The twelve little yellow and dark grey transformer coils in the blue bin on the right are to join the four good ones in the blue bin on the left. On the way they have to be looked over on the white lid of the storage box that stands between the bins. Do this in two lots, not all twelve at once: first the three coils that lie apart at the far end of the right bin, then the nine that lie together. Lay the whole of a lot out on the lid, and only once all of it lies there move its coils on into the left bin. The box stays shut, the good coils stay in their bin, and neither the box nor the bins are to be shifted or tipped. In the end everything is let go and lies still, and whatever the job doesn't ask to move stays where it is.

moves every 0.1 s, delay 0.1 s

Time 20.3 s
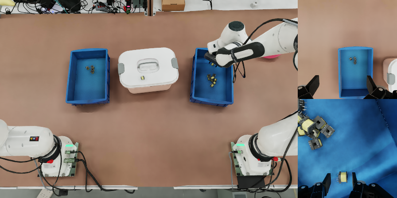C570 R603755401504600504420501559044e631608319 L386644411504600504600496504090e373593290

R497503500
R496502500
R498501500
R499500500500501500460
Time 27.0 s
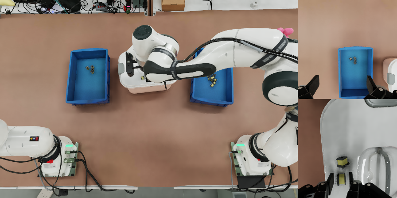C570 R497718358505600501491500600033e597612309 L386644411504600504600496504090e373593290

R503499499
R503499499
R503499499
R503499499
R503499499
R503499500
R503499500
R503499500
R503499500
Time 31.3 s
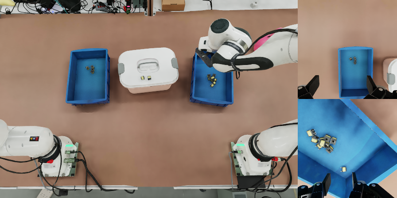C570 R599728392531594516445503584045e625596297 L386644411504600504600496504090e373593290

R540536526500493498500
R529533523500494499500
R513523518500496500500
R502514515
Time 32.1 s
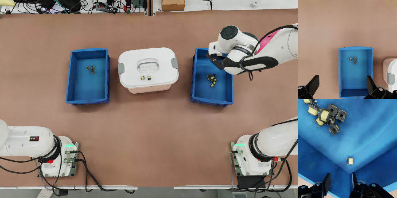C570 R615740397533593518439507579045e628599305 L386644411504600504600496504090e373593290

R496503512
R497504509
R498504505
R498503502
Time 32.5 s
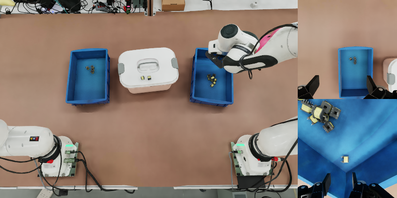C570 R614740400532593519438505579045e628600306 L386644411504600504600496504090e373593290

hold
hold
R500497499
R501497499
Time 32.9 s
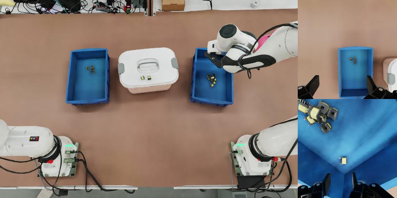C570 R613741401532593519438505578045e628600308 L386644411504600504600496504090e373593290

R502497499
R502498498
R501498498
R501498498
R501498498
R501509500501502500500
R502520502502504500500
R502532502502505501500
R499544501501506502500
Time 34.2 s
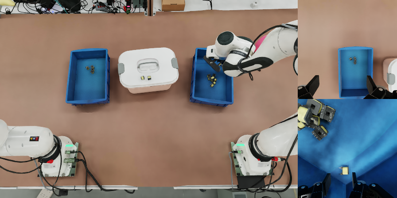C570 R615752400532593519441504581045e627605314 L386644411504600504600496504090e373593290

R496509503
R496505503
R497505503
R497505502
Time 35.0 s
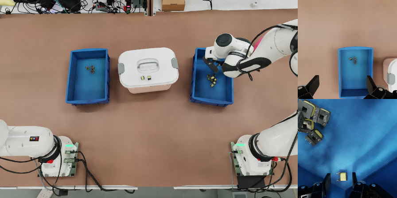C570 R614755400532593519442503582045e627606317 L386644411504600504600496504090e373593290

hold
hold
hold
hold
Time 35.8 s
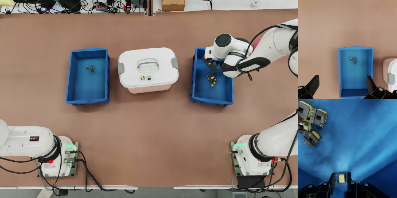C570 R614756401532593519442503582021e626607318 L386644411504600504600496504090e373593290

R501499499500500500486
R501499499500500500486
R501499499500500500486
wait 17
R498488499
R495477498
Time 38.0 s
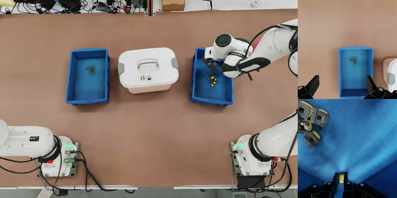C570 R614756401532593519442503582015e626606317 L386644411504600504600496504090e373593290

R482463492500502500490
R470452485499504500490
R453446476498507500490
R441444470497509500490
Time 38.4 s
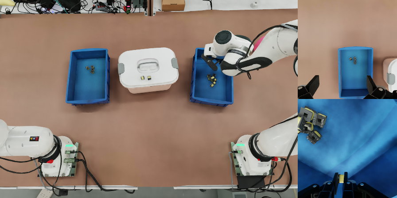C570 R610746401532592521445500583015e626603311 L386644411504600504600496504090e373593290

R433448466497509501490
R428452465497510501490
R425458467498511502490
R423462469497512502490
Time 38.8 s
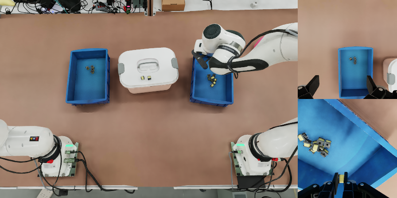C570 R589728391534592518453500588015e622597300 L386644411504600504600496504090e373593290

R421467469497513502490
R419470469497513502490
R416473469496512502490
R413477468496512503490
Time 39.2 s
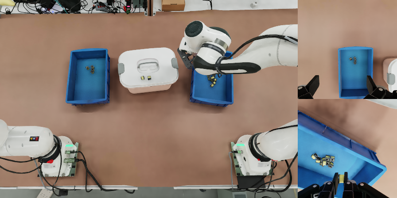C570 R571718383536592517462498592015e618597296 L386644411504600504600496504090e373593290

R410482468495512503490
R409488468494513503490
R407493467493513502490
R405497467493513502490
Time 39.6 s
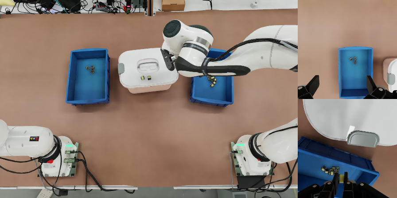C570 R549708374537591516471495596015e612599297 L386644411504600504600496504090e373593290

R405503466492513502490
R405509465492512502490
R416519469492511502490
R426528472492510502490
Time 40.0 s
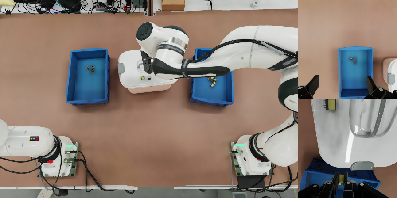C570 R526705365538592513482493598015e601606303 L386644411504600504600496504090e373593290

R446535480492507501490
R463537487492505500490
R478531493493503500490
R486523496494502500490
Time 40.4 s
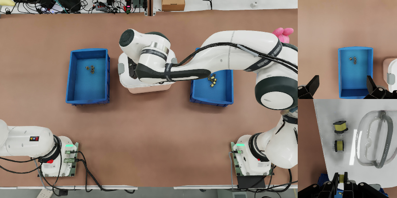C570 R512712360537592509488495599015e592615307 L386644411504600504600496504090e373593290

R490515496495501500490
R490511496496501500490
R490510495496501500490
R490510495496500500490
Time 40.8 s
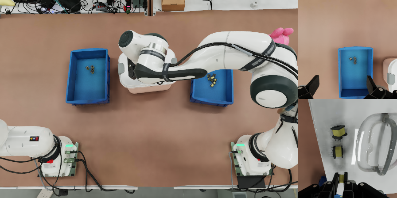C570 R511715360538592507489497599015e590617309 L386644411504600504600496504090e373593290

R490510495496500500490
R490510495496500500490
R490510495496500500490
R490510495496500500490
R491509495496500500490
R493506496496500500490
R495503497497501501518
R498499498498500501518
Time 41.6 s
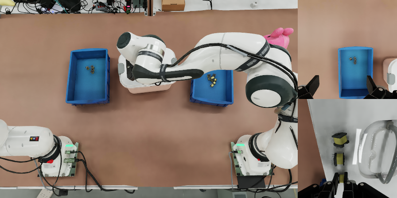C570 R509718360538592506489499599015e588620310 L386644411504600504600496504090e373593290

R499497498498500501518
R500498497499500501508
R501498497
R502499498
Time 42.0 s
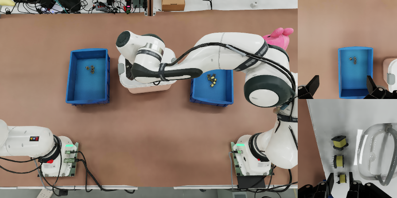C570 R508718359537593504490500599033e588621310 L386644411504600504600496504090e373593290

R503499499
R503499499
R503499500
R503499500
R503499500
R503499500
R503499500
R503499500
hold
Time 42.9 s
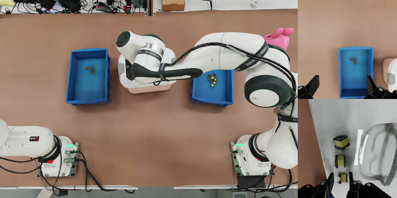C570 R508718359537593504489500599033e588620310 L386644411504600504600496504090e373593290

hold
hold
R498501501
R498501501
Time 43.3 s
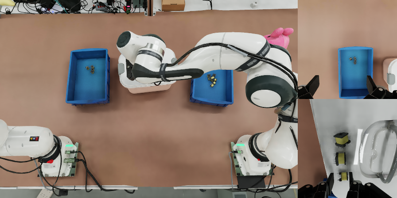C570 R509717359538592504489500599033e588620310 L386644411504600504600496504090e373593290

R498501500
R498501500
hold
hold
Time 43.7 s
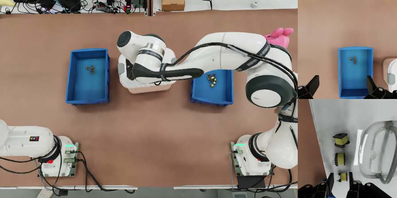C570 R509717359537593504489500599033e589620310 L386644411504600504600496504090e373593290

R503487500500501500500 L512506494500504500460
R507473501500503501500 L523512488500509501460
R524464504503510503500 L542523478500516501460
R542460506505517505500 L556532468500522502471
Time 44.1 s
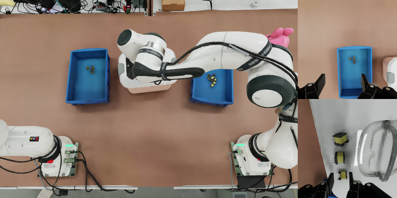C570 R509715360536593504491500600033e590618309 L390645410504600503600496500063e374593290

R560469506507522506500 L564537459501525502488
R570481506509525507500 L565539454501527502495
R576495505509526507500 L563539452502527502500
R577504503509527506500 L561539452502527502500
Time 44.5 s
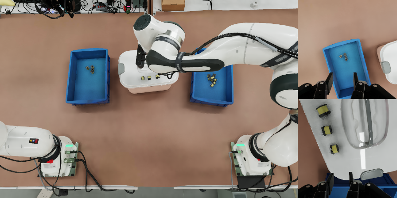C570 R522706363529596501511495599033e602607304 L410656402503600502597497476043e377592285

R575510502508527506500 L561539453501527502500
R572512502508527507500 L561539454501528501500
R568514502508527507500 L561539456501528501500
R566514503507527507500 L561539457501528501500
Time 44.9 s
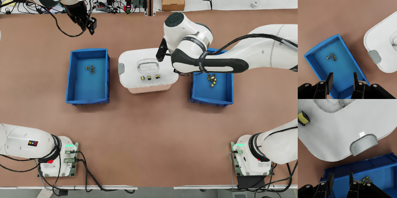C570 R544710366522597500538491592033e614597295 L431667390502600501586499450043e379591280

R564515503506527507500 L560539458501527501500
R563516504506526507500 L561540459500527501500
R561517504505526507500 L561541462500527501500
R560518504505527507500 L563543465500528501500
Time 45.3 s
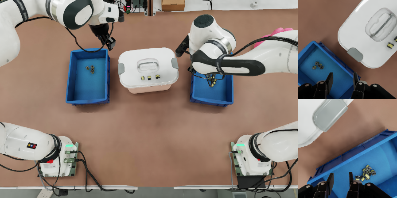C570 R564716368515599500562491578033e622593287 L452678377501600501570500428043e382592279

R558520504504527507500 L564545467500528501500
R556520505503527507500 L564546469500528502500
R554522506502526507500 L561546472500527502500
R553523507502526507500 L558544474499526502500
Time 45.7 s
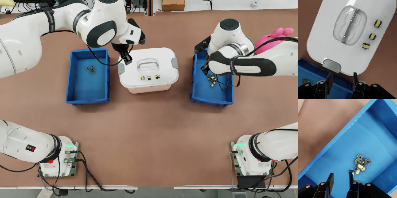C570 R584724370507600499581495558033e626592283 L472690365501600501548500412043e386593283

R543522506502522506500 L547537481499521501500
R534521505501517504500 L538531488499517501500
R516512502501510502500 L524519498500510501500
R503506502500505501500 L513510504500506501500
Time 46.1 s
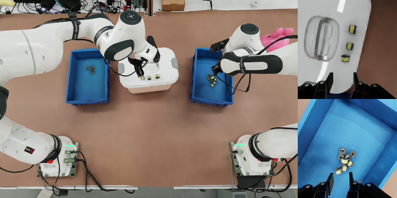C570 R599732372501600500592500539033e629592284 L485701356500600499529499404043e392596290

R494501503 L506503506501504500500
R491499504 L503499506
R492499504 L502498505
R492499504 L501499505
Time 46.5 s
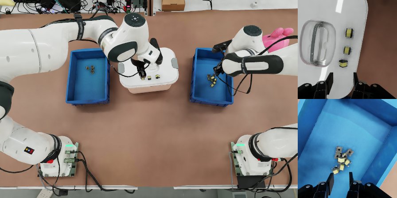C570 R601733371500600500593500536033e629592284 L487703357500600499527499404043e393597293

R492499504 L501499504
R492499504 L501501502
R493500503 L501501501
R495501502
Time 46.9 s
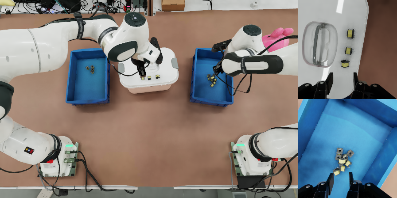C570 R600732372500600501593500536033e629592284 L488703358500600500525500403043e393597293

R498502500
R500502500
R502501499
R502500499
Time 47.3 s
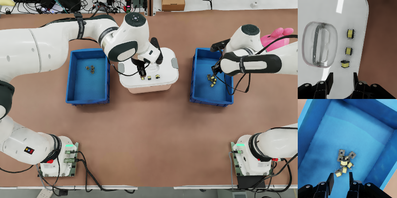C570 R598733373499600500593500536033e629592285 L488703358500600500525500403043e393597293

R502499499
R502499499
R502499500
R502499500
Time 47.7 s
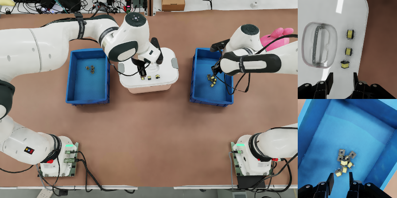C570 R598733372500600500593500536033e629592285 L488703358500600500525500403043e394597293

R502499500
R502499500
R502499500 L503511502
R502499500 L508522503500499500500
R502499500 L509535502
R502499500 L509544501
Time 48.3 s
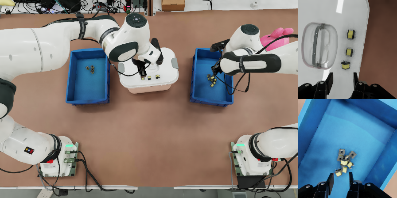C570 R598733372500600499593500536033e629592285 L488705358500600501524501403043e394598295

R502499500 L506543499
R502499500 L503537497
R502499500 L499523496500497500500
R502499500 L496511495501497501500
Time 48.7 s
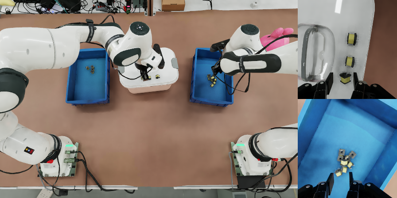C570 R598733372500600499593500536033e629592285 L491717359500600499523499403043e397601301

R502499500 L495503495502497501500
L494499496502497501500
L494499496502497500500
L494499496502497500500
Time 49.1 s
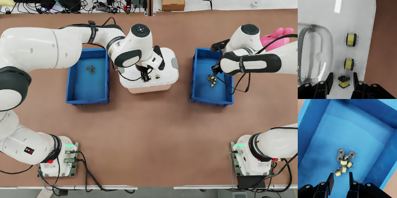C570 R599733373500600500593500536033e629592285 L491719359500600498524498403043e398602302

L494499496502497500500
L493499496502498501500
L493499496
L493498497
L495497499
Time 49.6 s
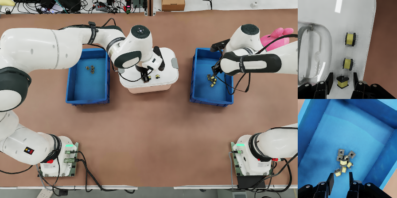C570 R599733373500600500593500536033e629592285 L491720358500600499525499403043e398602302

L496497500
L498498501
hold
L501501501500500500460
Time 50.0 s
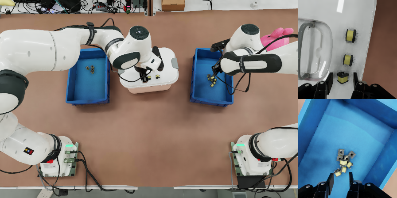C570 R599733373500600500593500536033e629592285 L489718358499600501526501403043e397601300

L501502500499500500460
L502502500499500500460
L502502500499500500476
L502502500499500500486
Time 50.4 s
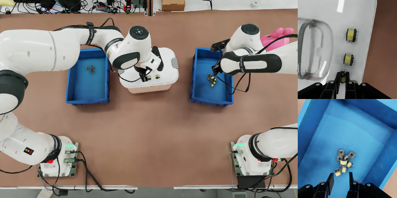C570 R599733373500600500593500536033e629592285 L489718358499600501526501403014e397601300

L502502500499500500486
L502502500499500500486
L502502500
L502502500
L502502500
L502502500
L502502500
L502502500
L502502500
L502502500
L502502500
L502501500
L501501500
L501501500
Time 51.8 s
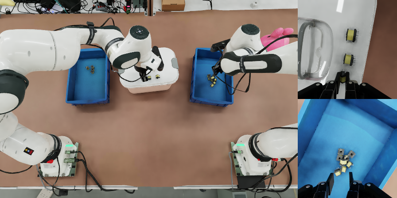C570 R599733372500600500593500536033e629592285 L489718358499600500526500403014e397601300

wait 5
L500490500
L499480501
L488463506
L477448510500502499490
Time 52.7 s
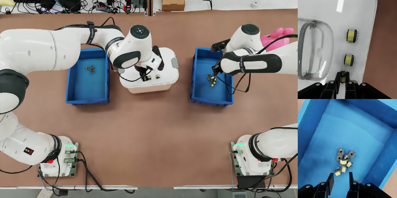C570 R599733372500600500593500536033e629592285 L490718358499600500526500403014e397601300

L454446519500504499490
L434450525501505499490
L419467528502505500490
L412484527502505500490
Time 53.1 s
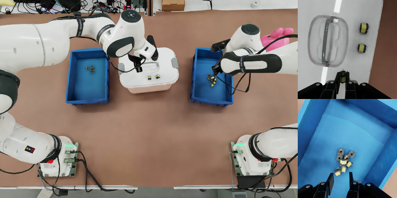C570 R599733372500600500593500536033e629592285 L481707367500600498523498403014e393598297

L411502522502505500490
L414513520502506500490
L419521520502506499490
L423525520502506499490
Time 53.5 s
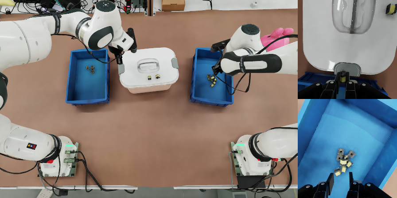C570 R599733372500600500593500536033e629592285 L457710378499600498518498402014e387596294

L427530519503505499490
L430533520503505498490
L435540519503506499490
L438546520502506499490
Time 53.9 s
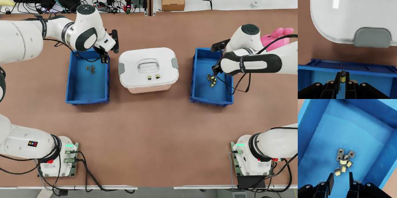C570 R599733372500600500593500536033e629592285 L435721386499600498514498401014e383596297

L444553520502506500490
L449557520502506500490
L460555516502506501490
L470551512502506500490
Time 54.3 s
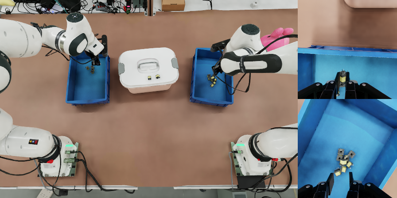C570 R599733372500600500593500536033e629592285 L419738392500600498510498401014e381600306

L481538507502505501490
L488527505503504500490
L493512505503503501490
L495501506503502501490
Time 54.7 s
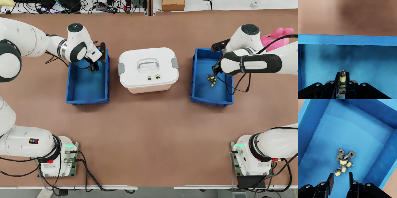C570 R599733372500600500593500536033e629592285 L414754393501600497508497400014e380606316

L495495506503502501490
L500500500500500500490
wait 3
L500499500
L500498500
L500498500500500500520
L500498500500500500520
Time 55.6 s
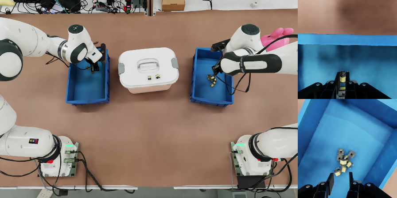C570 R599733372500600500593500536033e629592285 L414755393501600497507497400014e380607318

L500498500500500500520
L500497501500500500510
L500494502
L500494502
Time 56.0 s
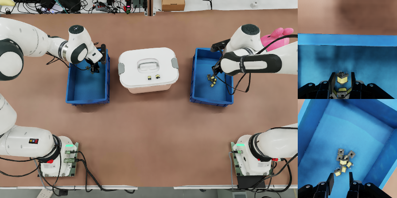C570 R599733372500600500593500536033e629592285 L414756393501600496508496400034e380608318

L500494501
L499494500
L499495499
L499496498
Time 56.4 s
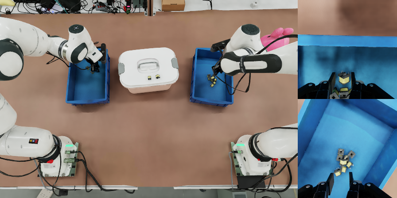C570 R599733372500600500593500536033e629592285 L414756394501600497508497400034e380608318

L499496498
L499496498
L498496498
L498496498
L498496498
L499497498
L499498498
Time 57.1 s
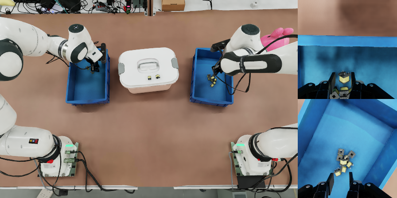C570 R599733372500600500593500536033e629592285 L414755394501600497507497400034e380607318

L499500497
L499501497
L499501497
L499501498
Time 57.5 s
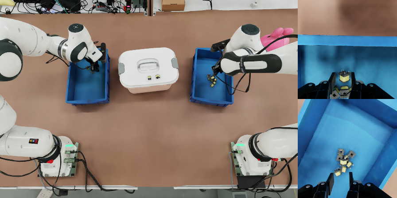C570 R599733372500600500593500536033e629592285 L414755394501600497507497400034e380607317

hold
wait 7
L503486500
L504472499
L513451494501500500512
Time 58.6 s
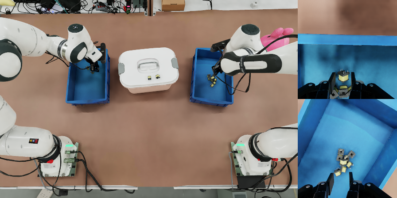C570 R599733372500600500593500536033e629592285 L414754393501600497508497400034e380606316

L519434488500500501512
L531426481500500501511
L540424476
L550432471
